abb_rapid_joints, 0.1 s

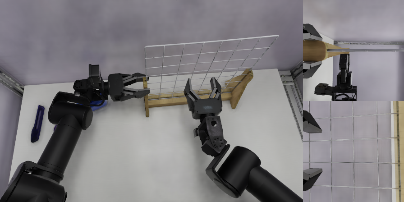R joints 6 -33 33 -121 158 -3 44, 459 -161 197, 100 -4 -1, 4 100 1, 70. L joints -34 21 -38 -57 35 -16 -73, 481 17 165, -1 -100 1, -100 1 0, 40. Camera 161 35 816, 37 -4 -93, -12 -99 0
T_ROB_R: MoveAbsJ [6.1,-33.1,32.6,-121.3,157.6,-2.6,44.4], vmax, fine, tool0;
T_ROB_R: g_MoveTo 70.5;
T_ROB_L: MoveAbsJ [-34.0,20.9,-38.1,-57.1,34.5,-15.9,-73.2], vmax, fine, tool0;
T_ROB_L: g_MoveTo 40.2;

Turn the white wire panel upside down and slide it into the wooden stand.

T_ROB_R: MoveAbsJ [2.4,-31.6,32.3,-118.2,156.3,-3.6,42.8], vmax, fine, tool0;
T_ROB_R: g_MoveTo 69.9;
T_ROB_L: g_MoveTo 0.0;
